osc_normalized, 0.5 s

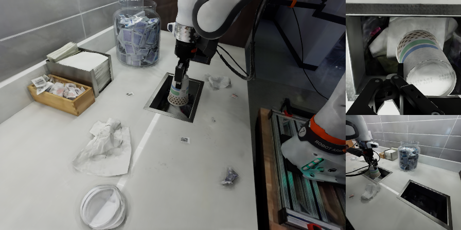R 501 -69 57, -1 0 -100, -5 100 0, 66. Camera 383 506 427, 16 -71 -68, -94 -32 11

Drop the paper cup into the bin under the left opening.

[0.003, 0.000, -0.001, 0.000, 0.000, 0.000, -1.00]
